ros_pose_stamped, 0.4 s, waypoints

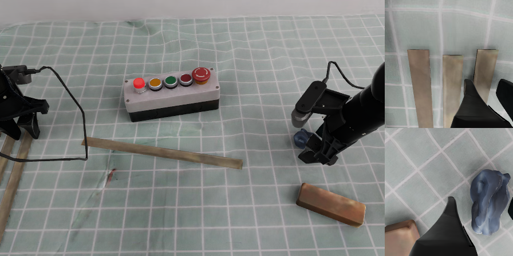R 353 -185 25, 21 26 -94, 76 -65 -1, 63. L 413 376 16, -3 0 -100, 3 -100 0, 30. Camera 30 31 517, 60 2 -80, -2 -100 -3
right_pose: {position: {x: 0.3529, y: -0.1854, z: 0.0246}, orientation: {x: -0.897, y: -0.410, z: -0.149, w: 0.076}}
right_gripper: {position: 0.0630}
left_pose: {position: {x: 0.4130, y: 0.3758, z: 0.0163}, orientation: {x: -1.000, y: -0.016, z: 0.015, w: 0.000}}
left_gripper: {position: 0.0304}

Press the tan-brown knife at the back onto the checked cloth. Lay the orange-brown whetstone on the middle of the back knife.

right_pose: {position: {x: 0.3511, y: -0.1858, z: 0.0536}, orientation: {x: -0.897, y: -0.410, z: -0.148, w: 0.075}}
right_gripper: {position: 0.0640}
left_pose: {position: {x: 0.4128, y: 0.3718, z: 0.0401}, orientation: {x: -0.999, y: -0.035, z: 0.011, w: -0.002}}
left_gripper: {position: 0.0307}
